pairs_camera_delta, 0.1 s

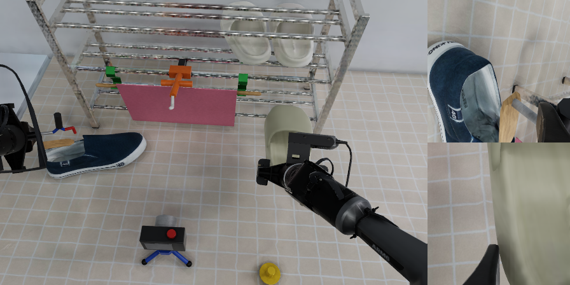R 168 68 743, 7 1 100, 99 11 -7, 93. L -423 -17 751, -7 -12 99, -10 -99 -13, 15. Camera 764, 0 -58 -81

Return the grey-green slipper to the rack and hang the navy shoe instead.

R: position x=+0 y=-1 z=+1 rotation rx=+0.0 ry=-0.2 rz=+0.4 grip=-41 | L: position x=+0 y=+0 z=+0 grip=-15
